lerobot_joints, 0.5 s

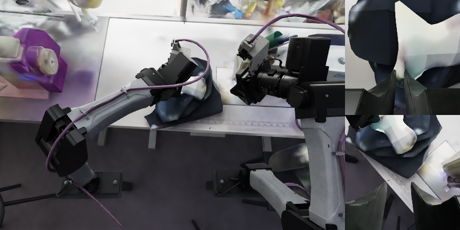R joints 3 64 79 -65 -31 -31, 246 -196 283, 53 55 -65, 71 -70 -1, 35. L joints -49 104 83 -36 -21 -25, 325 -16 127, 61 -15 -78, -28 -96 -4, 10. Camera -26 -10 818, 33 -1 -94, -1 -100 0
{"right_j1.pos": 2.6, "right_j2.pos": 64.1, "right_j3.pos": 79.0, "right_j4.pos": -64.5, "right_j5.pos": -31.5, "right_j6.pos": -30.8, "right_grip.pos": 40, "left_j1.pos": -48.8, "left_j2.pos": 103.6, "left_j3.pos": 82.9, "left_j4.pos": -35.7, "left_j5.pos": -21.2, "left_j6.pos": -24.8, "left_grip.pos": 12}

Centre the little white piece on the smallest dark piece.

{"right_j1.pos": 2.6, "right_j2.pos": 64.1, "right_j3.pos": 79.0, "right_j4.pos": -64.5, "right_j5.pos": -31.5, "right_j6.pos": -30.8, "right_grip.pos": 40, "left_j1.pos": -48.6, "left_j2.pos": 103.4, "left_j3.pos": 84.6, "left_j4.pos": -35.7, "left_j5.pos": -20.7, "left_j6.pos": -25.3, "left_grip.pos": 0}
